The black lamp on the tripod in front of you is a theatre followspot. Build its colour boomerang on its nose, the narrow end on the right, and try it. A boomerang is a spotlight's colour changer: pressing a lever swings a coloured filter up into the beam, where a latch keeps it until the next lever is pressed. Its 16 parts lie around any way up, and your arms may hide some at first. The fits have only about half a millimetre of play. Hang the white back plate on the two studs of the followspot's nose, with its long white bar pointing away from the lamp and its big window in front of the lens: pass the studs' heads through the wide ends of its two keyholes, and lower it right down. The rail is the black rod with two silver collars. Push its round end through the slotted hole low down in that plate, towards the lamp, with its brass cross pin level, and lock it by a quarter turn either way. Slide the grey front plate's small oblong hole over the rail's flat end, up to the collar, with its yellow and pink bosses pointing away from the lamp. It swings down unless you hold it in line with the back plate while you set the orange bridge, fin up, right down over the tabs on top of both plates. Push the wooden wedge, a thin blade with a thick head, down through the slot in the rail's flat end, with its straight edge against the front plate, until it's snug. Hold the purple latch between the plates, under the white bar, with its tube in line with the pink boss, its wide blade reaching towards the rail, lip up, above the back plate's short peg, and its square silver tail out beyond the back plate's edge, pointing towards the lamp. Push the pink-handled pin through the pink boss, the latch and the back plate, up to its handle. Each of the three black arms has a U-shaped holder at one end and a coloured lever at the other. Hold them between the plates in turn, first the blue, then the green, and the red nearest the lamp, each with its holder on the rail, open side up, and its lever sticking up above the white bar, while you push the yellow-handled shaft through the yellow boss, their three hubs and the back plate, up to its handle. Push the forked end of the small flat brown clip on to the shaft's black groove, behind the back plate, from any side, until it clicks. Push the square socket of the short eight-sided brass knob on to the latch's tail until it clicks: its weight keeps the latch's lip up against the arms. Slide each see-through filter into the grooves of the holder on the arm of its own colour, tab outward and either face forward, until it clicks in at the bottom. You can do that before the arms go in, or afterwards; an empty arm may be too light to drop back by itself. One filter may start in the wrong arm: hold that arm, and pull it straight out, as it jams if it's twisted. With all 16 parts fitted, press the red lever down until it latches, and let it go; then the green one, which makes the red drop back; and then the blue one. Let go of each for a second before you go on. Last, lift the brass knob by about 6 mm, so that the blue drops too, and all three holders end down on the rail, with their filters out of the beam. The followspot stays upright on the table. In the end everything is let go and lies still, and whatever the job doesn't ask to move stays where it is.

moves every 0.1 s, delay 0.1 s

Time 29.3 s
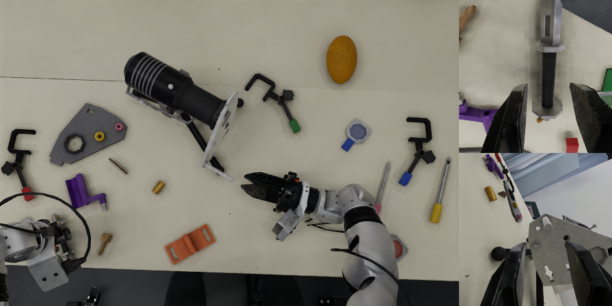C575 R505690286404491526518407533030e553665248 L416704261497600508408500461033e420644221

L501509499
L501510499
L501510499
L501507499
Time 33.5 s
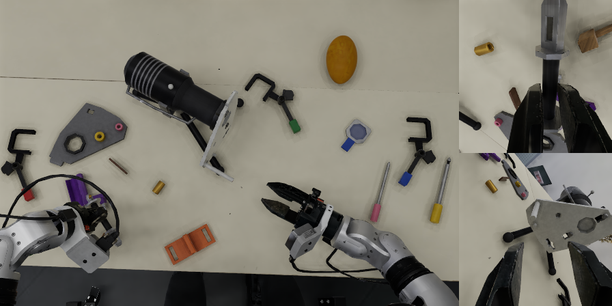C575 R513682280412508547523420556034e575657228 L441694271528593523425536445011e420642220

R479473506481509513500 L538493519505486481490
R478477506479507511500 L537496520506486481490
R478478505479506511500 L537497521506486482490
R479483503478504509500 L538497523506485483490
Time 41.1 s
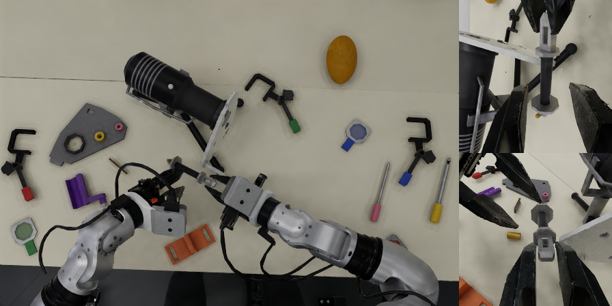C575 R489678286419534548549492587013e566660242 L479680286559558556494572431033e429665222

R497464521501502516490
R497465516501502515490
R501463516501502516490
R504461515500502518490
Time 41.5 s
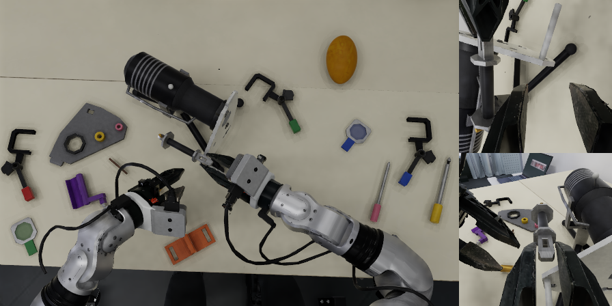C575 R488667292416519551552499586013e564659244 L478680286559558556494572431033e429665222

R505465514500502516490
R510466514500502516490
R515466516499503517490
R515470514500503516490
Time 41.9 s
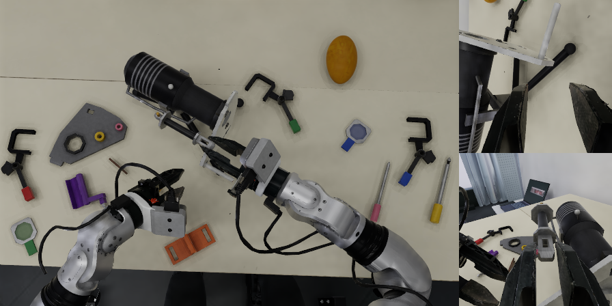C575 R490656297415503553553508585013e564659244 L478680286559558556494572431033e428665222

R522476516498504515490
R529479517497504515490
R530481517496504514490
R534488516494504514490
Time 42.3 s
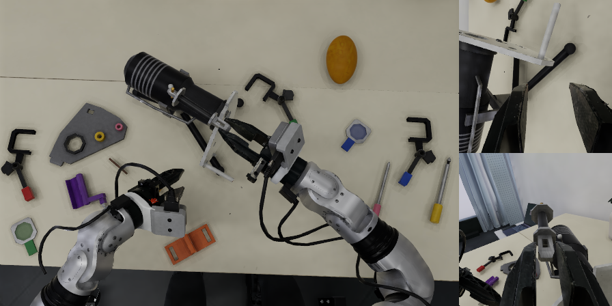C575 R497648302418489556554519582013e565660243 L478680286559559556494572431033e428665222

R537496516492503513490
R542501517491504513490
R541506514490503512490e506504488
R540513511488502511490
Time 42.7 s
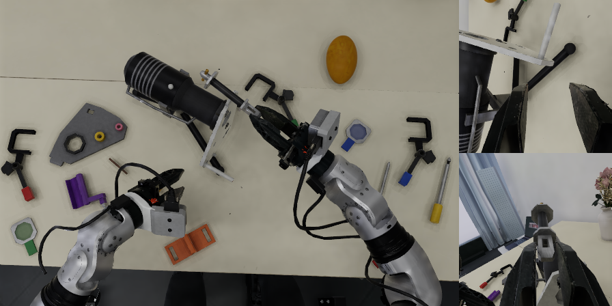C575 R508647306422483560553532579013e568660240 L478680286559559556494572431033e428665222

R536516508488500509490
R533521505486499509490
R533525503484498509490
R525521501487498508490
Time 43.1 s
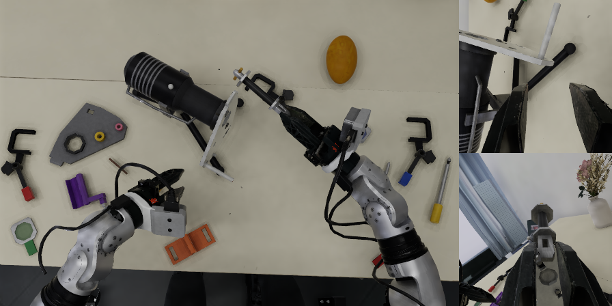C575 R521654308425483563548551571013e569661236 L478680286559559556494572431033e428665222

R522522499485497508490
R521527496483496509490
R521532494480496510490
R519534493479495511490
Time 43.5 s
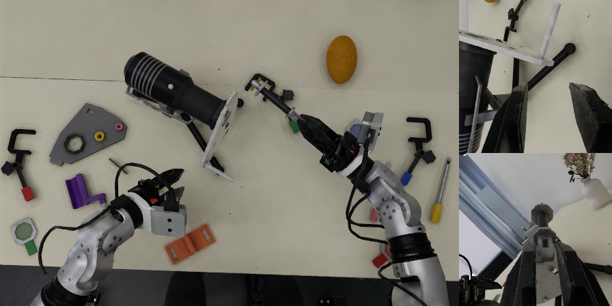C575 R529663308424486563540567563013e570661235 L478680286559559556494572431033e428665222

R514532491479495511490e495507500
R511532491478494511490e493508502
R506529490479494510490
R506530490479495509490
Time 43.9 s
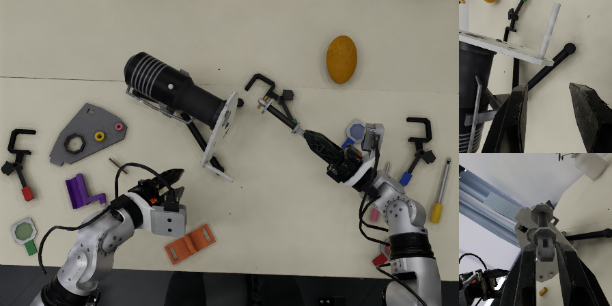C575 R532674305422490562525585547013e568663235 L478680286559559556494572431033e428665222

R500529489479494509490
R496531488478494509490
R492531487479494507490
R490529487481494505490
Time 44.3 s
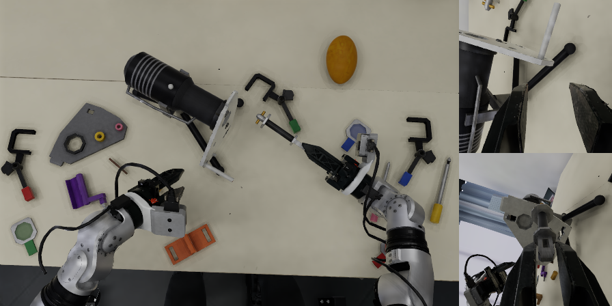C575 R532683302419494559512596527013e566664238 L478680286559559556494572431033e428665222

R491523490485495504490
R491518492487496503490
R492515493490497502490
R491511494492497502490
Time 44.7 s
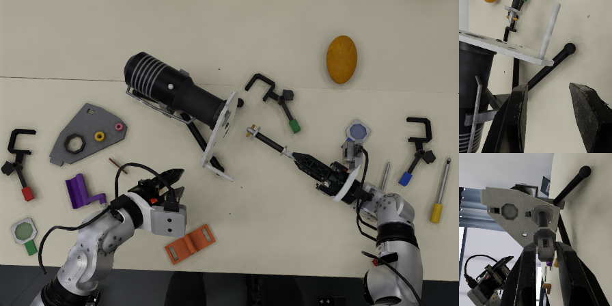C575 R528691299417498555505599511013e562665241 L478680286559559556494572431033e428665222

R492509495493497501490
R493508495494497501490
R494507496495498501490
R494507496495498501490
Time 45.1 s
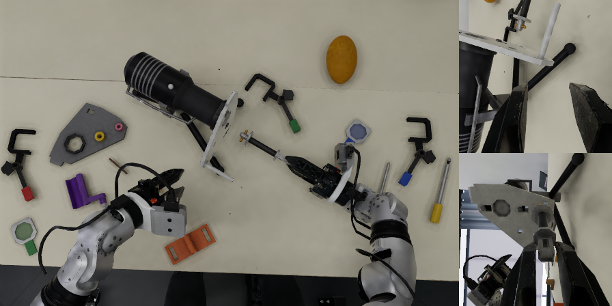C575 R525693298415500553503600504013e560665242 L478680286559559556494572431033e428665222

R495507496495498501490
R496505497496498500490
R499504497497498500490
R500502498
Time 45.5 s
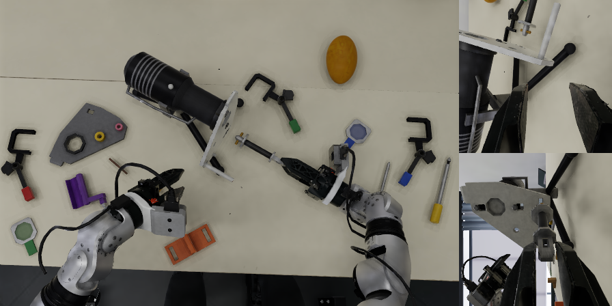C575 R523695298415501552501600501013e559665244 L478680286559559556494572431033e428665222

R500502498
R500502497
R500501498
R500501498
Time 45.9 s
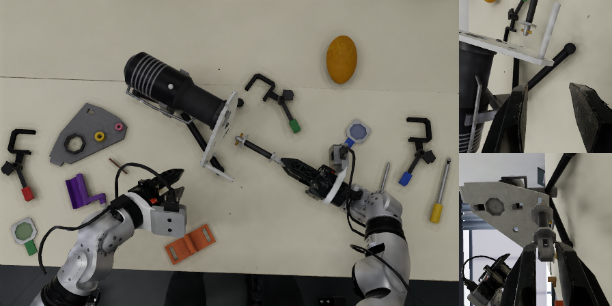C575 R524695298415501552501600500013e558665244 L478680286559559556494572431033e428665222

hold
hold
hold
hold
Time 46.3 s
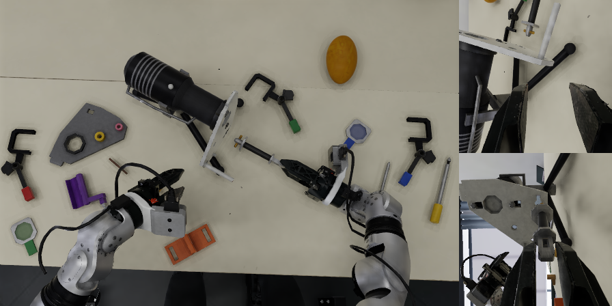C575 R523695297414502551502600499013e558665244 L478680286559559556494572431033e428665222

Re495508495
Re487514495
Re483515496
R505501501
R506504500
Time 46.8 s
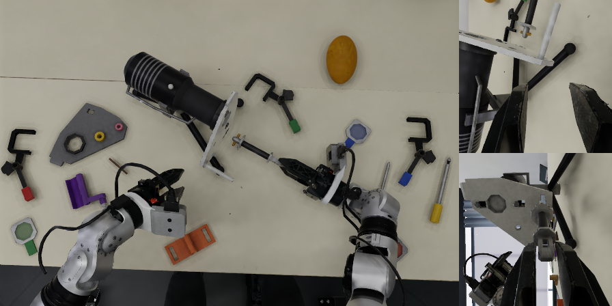C575 R523694297414501551501600501013e555668244 L478680286559559556494572431033e428665222

R498502498
R493501496498499503490
R494501496498499503490
R496501497
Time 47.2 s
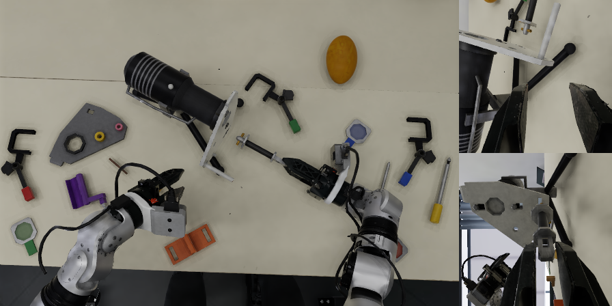C575 R524695297414502551502600500013e555668244 L478680286559559556494572431033e428665222

R498501499
hold
hold
hold
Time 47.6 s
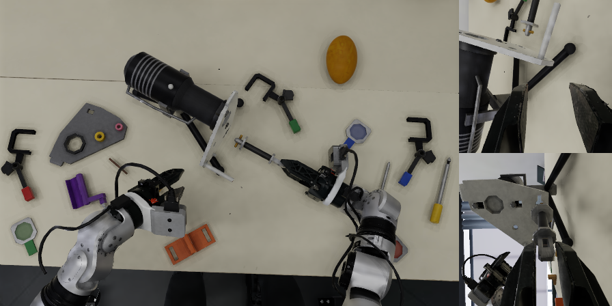C575 R523695297414501551501600499013e554669244 L478680286559559556494572431033e428665222

hold
R497499502
R494499504501501500490
R494499505
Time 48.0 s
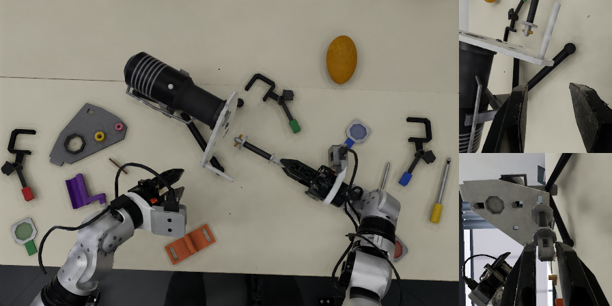C575 R523695297414501551501600499013e554669244 L478680286559559556494572431033e428665222

R494497506
R495497506
R493497506
R496498504
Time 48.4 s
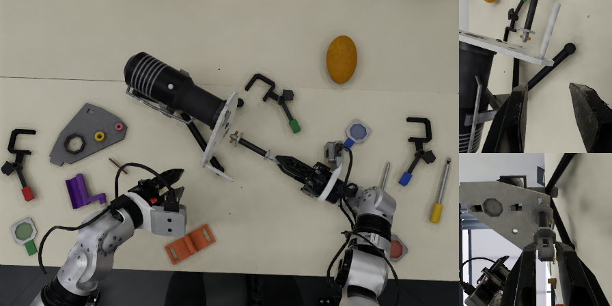C575 R521695299414502551502600500013e553669245 L478680286559559556494572431033e428665222

R498499502
hold
hold
hold
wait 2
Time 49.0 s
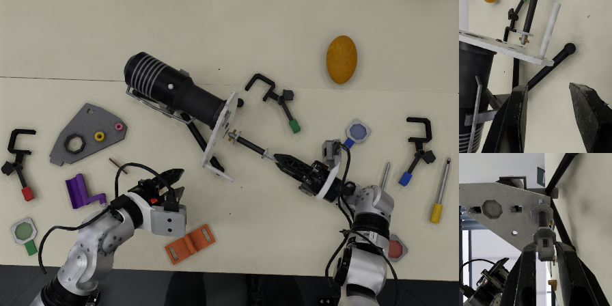C575 R520695300414501552502600500013e552669245 L478680286559559556494572431033e428665222

hold
hold
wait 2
R497500501
R493501503
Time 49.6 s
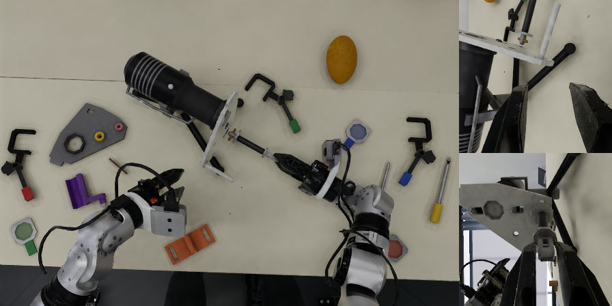C575 R520694300414501552501600500013e552668245 L478680286559559556494572431033e428665222

R492501504
R493501504
R494501503
R493501503
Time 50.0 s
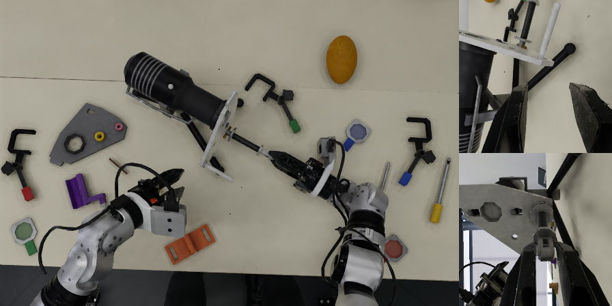C575 R517695301414501552501600500013e551668247 L478680286559559556494572431033e428665222

R493501504
R494501503
R497501502
hold
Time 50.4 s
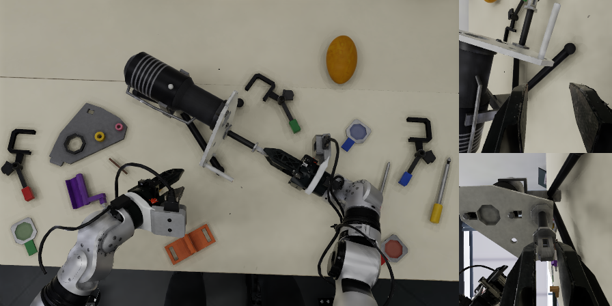C575 R515695302415501552501600500013e549667248 L478680286559559556494572431033e428665222

hold
hold
hold
R499500500508500495490
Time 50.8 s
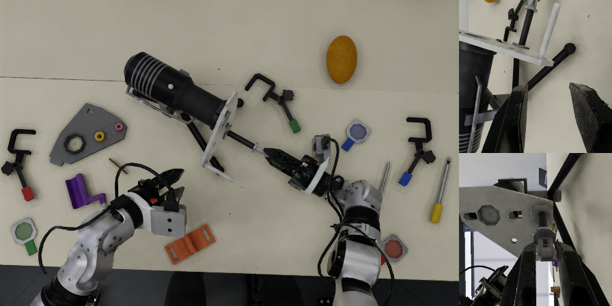C575 R515695302415500552500600499013e549667248 L478680286559559556494572431033e428665222

R499499500515500492490
R499498500520500489490
R499498500521500489490
R499498501522500488490
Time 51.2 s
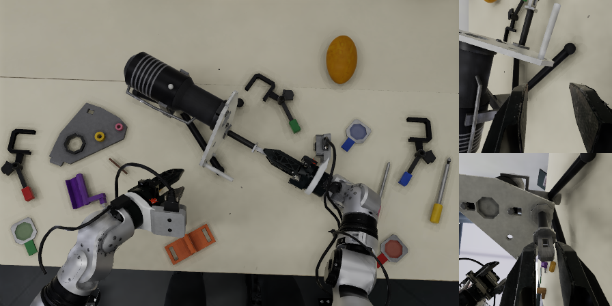C575 R515695302415500552509598515013e549671245 L478680286559559556494572431033e428665222

R499498501522500488490
R499498501522500488490
R499498501522500488490
R499498500523500488490
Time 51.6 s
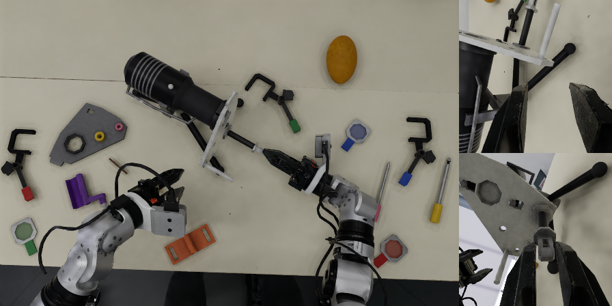C575 R515694302415500552523590538013e548674241 L478680286559559556494572431033e428665222

R499498500523500488490
R499498500523500488490
R499499500522500488490
R499498500522500488490
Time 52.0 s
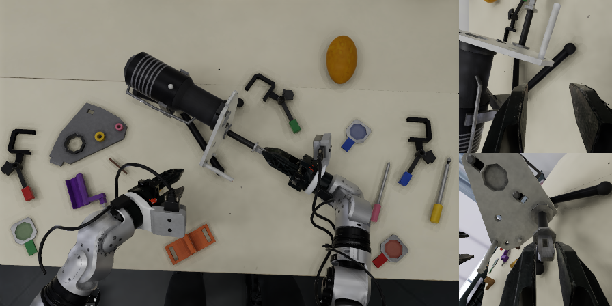C575 R515694302415499552533576556013e548675239 L478680286559559556494572431033e428665222

R499498500522500488490
R499499500523500488490
R499499500523500488490
R499499500522500489490
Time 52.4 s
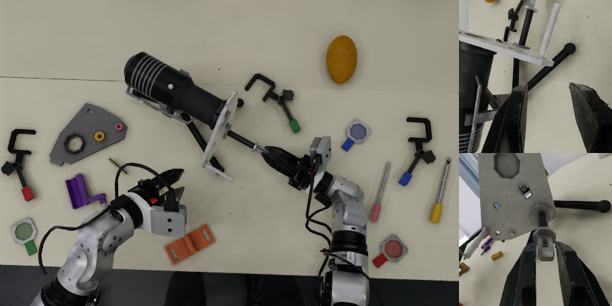C575 R515694302414499551544551574013e547676237 L478680286559559556494572431033e428665222

R499499500522500489490
R499499500522500489490
R499499500522500488490
R499499500522500488490
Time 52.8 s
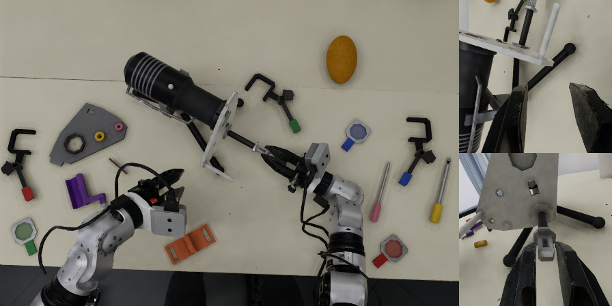C575 R515694302414499551549525584013e547676237 L478680286559559556494572431033e428665222

R499499499522500489490
R499499499515500493490
R499499500508500496490
hold
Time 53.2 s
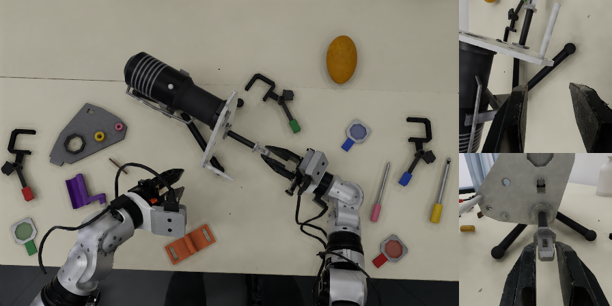C575 R515694302413499550550502587013e546676238 L478680286559559556494572431033e428665222

hold
hold
R499499500500500500523
R499499500500500500523
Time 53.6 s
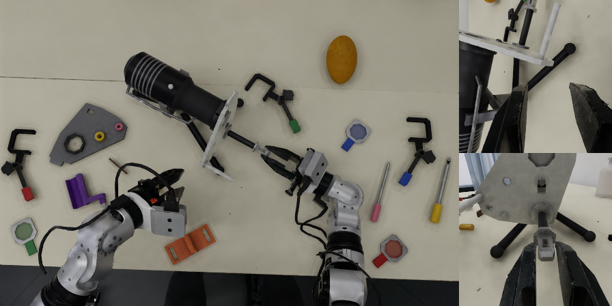C575 R515694302413499550550500587015e546676238 L478680286559559556494572431033e428665222

R499500499500500500518
R500503498
R500503498
R501503498
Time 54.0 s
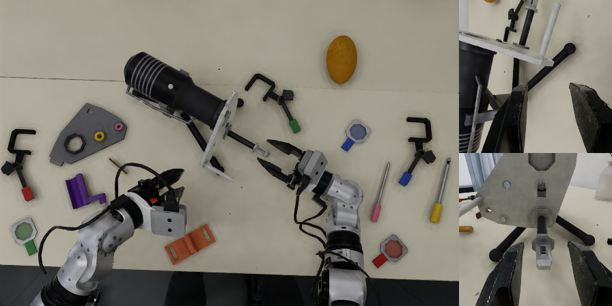C575 R515693302413498550550499587034e546676238 L478680286559559556494572431033e428665222

R501502499
hold
hold
R505497497
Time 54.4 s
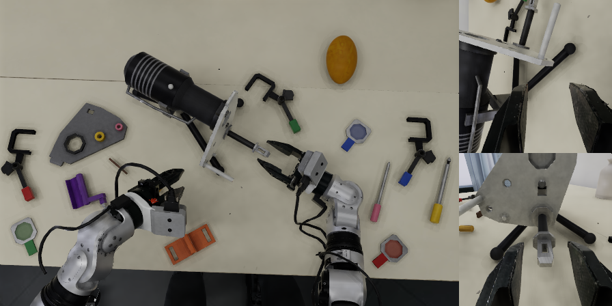C575 R515693302414499550550500586034e546676237 L478680286559559556494572431033e428665222

R509493495
R512488495
R513485496
R508488497 L491505508495494496500
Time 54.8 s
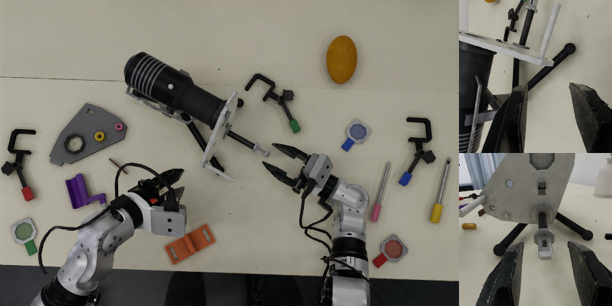C575 R517692300414500550550500586034e548677235 L478680286559559556494572431033e429665222

R505493499 L484510516491489492500
R502495501 L476513521488483489508
R503497502 L472513522488482489508
R503498502 L469512520489481489505
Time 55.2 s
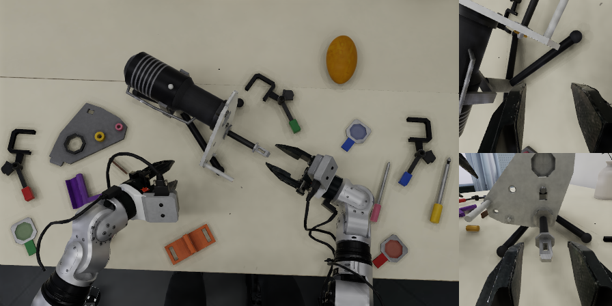C575 R518690299413500550550500587034e549678233 L473684291556560557509564424038e430666223

R503498502 L468511520489481489500
R502498501 L468511518490480489500
R501498501 L468510517490480489500
L468510515490480489500
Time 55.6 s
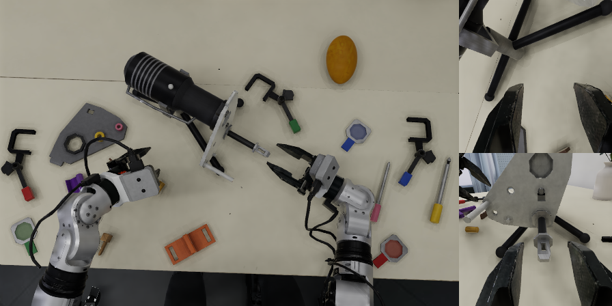C575 R519690300414499550550500586034e549678233 L462688298549562561533552421040e431668225

L468508515491480489500
L469508514491481488500
L470507513491481488500
L471507512491480488500
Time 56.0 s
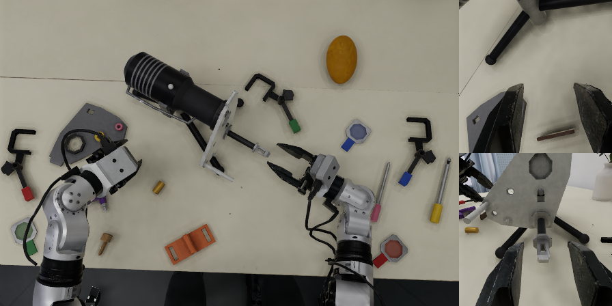C575 R519690300414499551551500586034e549678233 L451692303542564565557537426040e432668228

L471507511491480488500
L472506510491480489500
L472505510492480489500
L483503506495487492500
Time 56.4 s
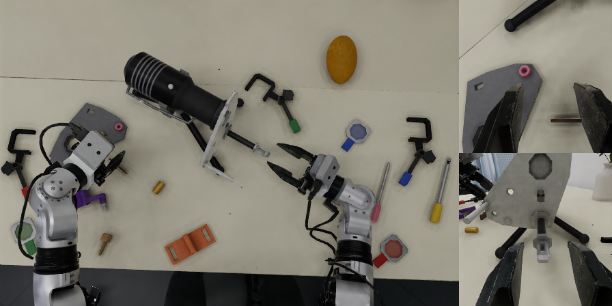C575 R519690300414499551551500586034e549678233 L441695307534566566576521439040e433667232

L485504505495488492500
L486503505496488493500
L486502506496488493500
L489503505496490494500
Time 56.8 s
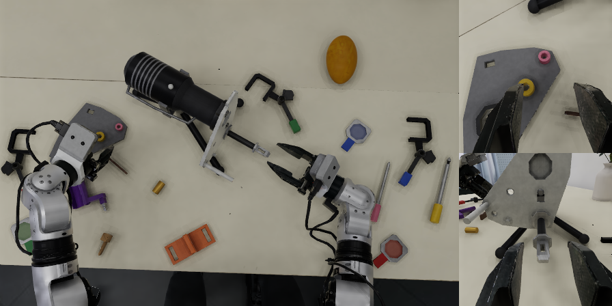C575 R519690300414499551551500586034e549678233 L435697308529568567586511451040e434667235

L491503505497492495500
L493503504498493496500
L495503504498494496500
L496502505499494496500
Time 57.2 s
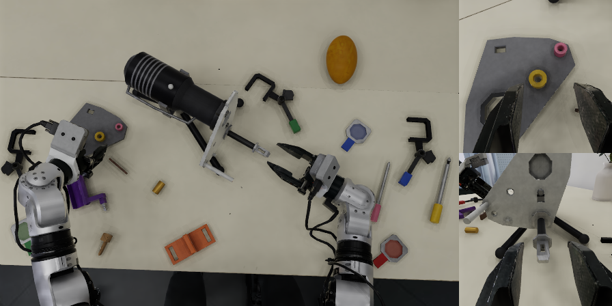C575 R519690300414499551551500586034e549678233 L432699309526570566591504460040e435666237

L495502506499494496500
Re505498500 L497501505499496497500
Re505498500 L499499504
L502498503
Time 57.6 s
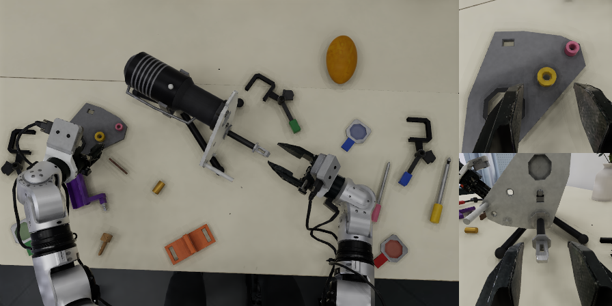C575 R519689300414499551551500586034e550677233 L430700310524571566594500465040e435665239

R498502499 L502497503
R500502499 L502496503
R501502500 L503496503
L502497502
